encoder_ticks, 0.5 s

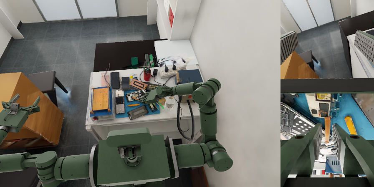R joints -124 -99 129 -106 31 -5 -62, 497 -75 33, 33 56 -76, -89 45 -6, 17. L joints -138 1 58 -128 83 -99 159, 340 511 444, 94 1 -35, -10 -95 -29, 85. Camera -123 -32 1125, 53 -4 -85, -9 -100 -1
642,921,3516,840,2402,1986,1345,17,482,2054,2703,587,2995,925,3853,85

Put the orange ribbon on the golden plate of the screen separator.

634,923,3515,842,2400,1990,1342,19,482,2054,2703,587,2995,925,3853,85
